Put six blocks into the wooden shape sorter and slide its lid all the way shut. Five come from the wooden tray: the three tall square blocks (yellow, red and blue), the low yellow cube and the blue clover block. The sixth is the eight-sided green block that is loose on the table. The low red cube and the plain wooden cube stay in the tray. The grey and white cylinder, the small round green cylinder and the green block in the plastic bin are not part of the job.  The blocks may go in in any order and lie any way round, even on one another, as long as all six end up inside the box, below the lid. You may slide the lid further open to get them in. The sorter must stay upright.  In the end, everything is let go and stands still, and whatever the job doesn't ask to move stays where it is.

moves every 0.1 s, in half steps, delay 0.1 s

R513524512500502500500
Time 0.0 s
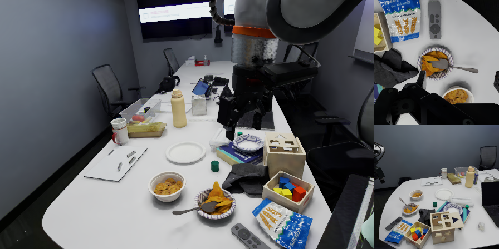C525 R532565365493600503417496444087e637464308

R527548522499504498500
R526550525
R534560535500506500500
R536566542
R543574549500504500500
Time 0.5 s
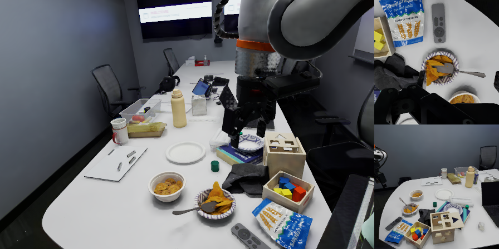C525 R535572367494600502416496446087e635463309

R536562542
R539564544501504497462
R538566546501504497462
R543574550501504497465
R537562544502502499476
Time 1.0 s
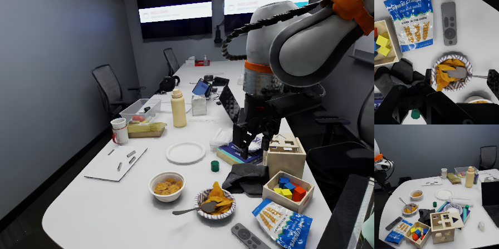C525 R542584372495600501414497450069e630461312

R539566545501502497486
R539570545501502497500
R545576550501504497500
R538564542
R541566543499502498500
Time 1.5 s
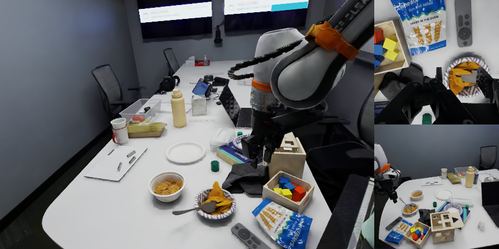C525 R548596379496600501412497453049e622458319

R542568547499502498500
R548576551499504498500
R541564545
R544566546499502498500
R546566547501502497500
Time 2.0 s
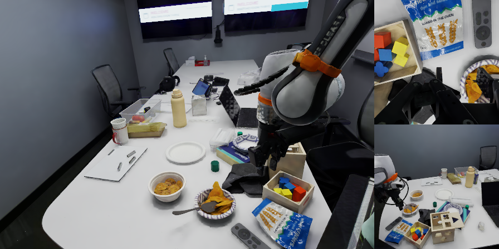C525 R555608385497600500410498456049e612457331

R553570553501504497500
R546560545
R549560548499502498500
R548558553499502498500
R554562562499504498500
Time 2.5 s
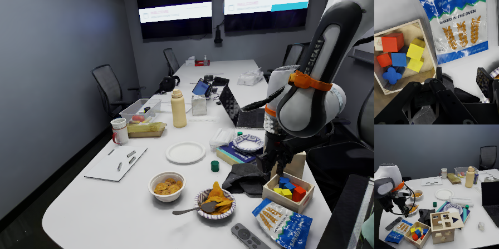C525 R564619391499600501409499458049e603458345

R543552555
R543554557497506499500
R543552557497506499500
R544550559
R545548556500502500500
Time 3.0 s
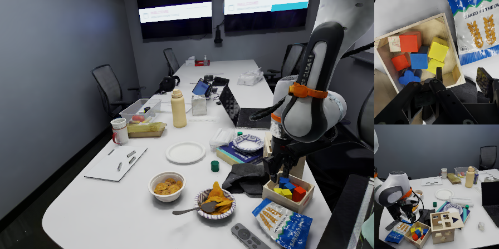C525 R573627399500600499408500462049e599462359

R532536544
R528532537
R523526534500500500500
R522522532
R522518532
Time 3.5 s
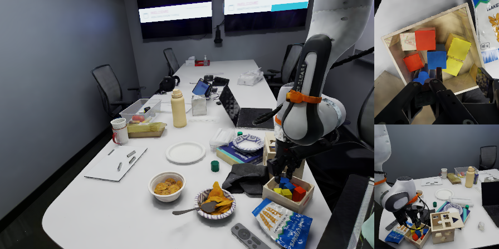C525 R578634404500600498407500464049e598467369

R521516529
R520514527
R518514526
R518514526503498501500
R517510524
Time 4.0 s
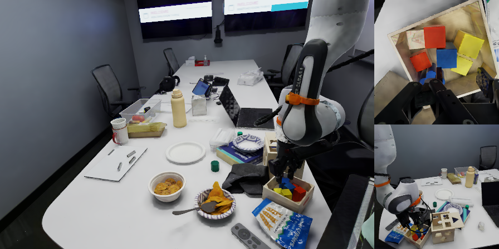C525 R581636407501600498406500465049e598469373

R514508521
R510504518
R508502516
R507500514
R507500514
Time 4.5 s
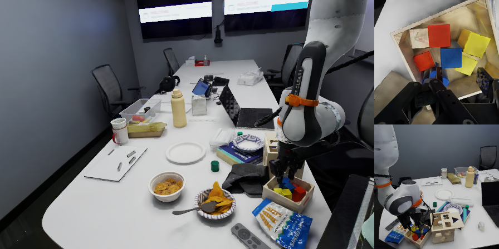C525 R582637408501600498406500465049e598470375

R507500513
R505500509
R501500504
hold
hold
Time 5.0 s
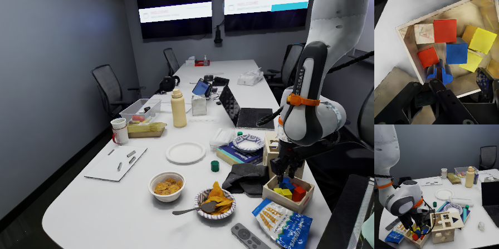C525 R583637410500600499407500464049e598470376

hold
R500508500
R501516502
R501518502
R502522499
R502522499
R501520497
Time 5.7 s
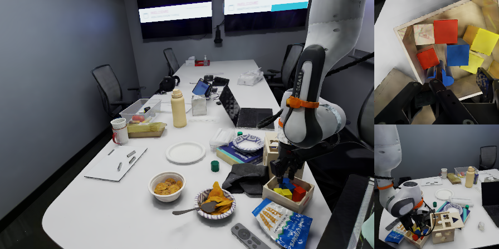C525 R583639410500600499407499464049e598472378

R502514495
R504510492
R502506493
R501502496
R499500496
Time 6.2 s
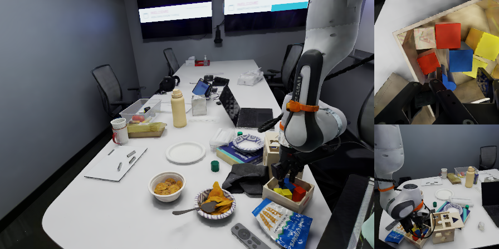C525 R584642409500600499407499464049e597474380

R499500496
R499498496
R499498496
R499498496
R499498496
hold
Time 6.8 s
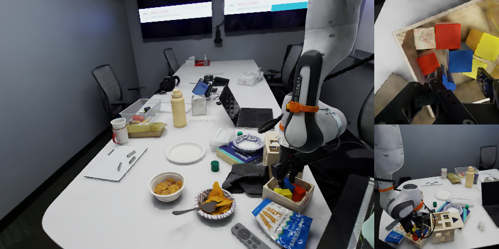C525 R584642409500600499407500463049e596474380

hold
hold
hold
R501498497500500500460
R499498498500500500460
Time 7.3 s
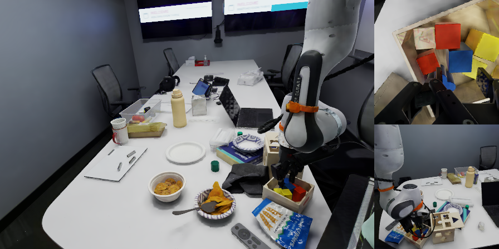C525 R584642409500600499407500463047e596474380

R499498498500500500460
R499498498500500500464
R499498498500500500471
R499498498500500500471
R499498498500500500471
